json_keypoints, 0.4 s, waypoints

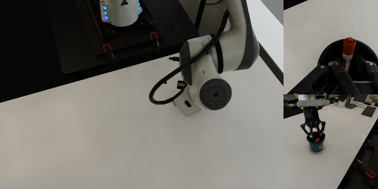R 462 126 91, -50 29 -82, 50 87 0, 33. Camera 832 -216 825, -47 18 -86, 35 94 0
{"arm": {"points": [522.2, 91.0, 189.1, 449.0, 102.9, 91.1, 475.4, 148.8, 91.2]}}

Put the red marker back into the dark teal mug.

{"arm": {"points": [540.7, 78.8, 222.0, 467.8, 91.0, 123.9, 493.8, 136.3, 124.1]}}
